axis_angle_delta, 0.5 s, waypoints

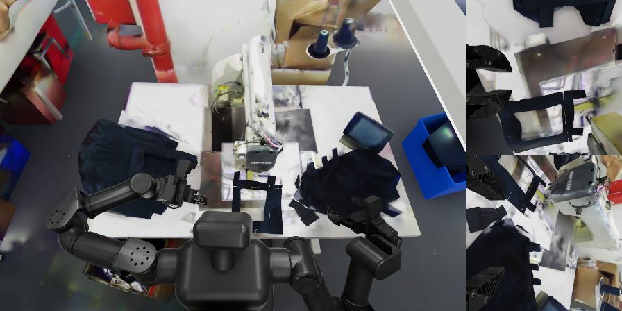R 264 -444 237, 76 30 -58, 37 -93 0, 105. L 298 109 155, 17 -38 -91, -24 -91 33, 30. Camera -126 -27 1260, 51 0 -86, 0 -100 0

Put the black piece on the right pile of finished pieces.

right position: 8.3 7.6 -1.5; rotation: -0.26 -0.15 0.95 12.3
left position: 0.0 0.0 0.0; rotation: -0.17 -0.63 -0.76 0.1; gripper: 3.0
